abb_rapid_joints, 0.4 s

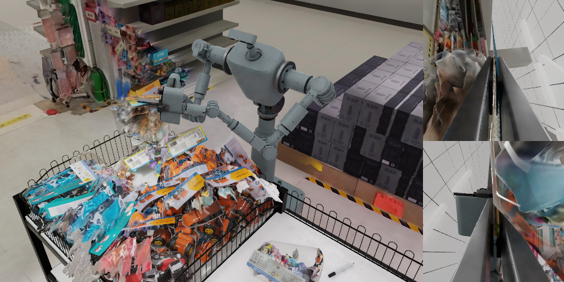R joints 155 -100 -91 -107 42 52 48, 592 -64 687, 77 60 20, 28 -4 -96, 1. L joints -160 -105 130 -90 -12 31 -93, 710 -88 715, 66 -74 16, -16 8 98, 2. Camera 1531 1061 1458, -61 -56 -56, -67 74 0
T_ROB_R: MoveAbsJ [154.9,-99.6,-91.0,-106.7,41.7,52.5,48.5], vmax, fine, tool0;
T_ROB_R: g_MoveTo 1.4;
T_ROB_L: MoveAbsJ [-160.3,-105.3,129.6,-90.3,-12.0,30.7,-92.9], vmax, fine, tool0;
T_ROB_L: g_MoveTo 2.0;

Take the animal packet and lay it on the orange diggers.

T_ROB_R: MoveAbsJ [155.2,-98.9,-91.5,-106.8,41.6,52.1,49.6], vmax, fine, tool0;
T_ROB_R: g_MoveTo 41.1;
T_ROB_L: MoveAbsJ [-160.0,-105.4,129.5,-90.2,-12.1,30.6,-92.3], vmax, fine, tool0;
T_ROB_L: g_MoveTo 0.0;
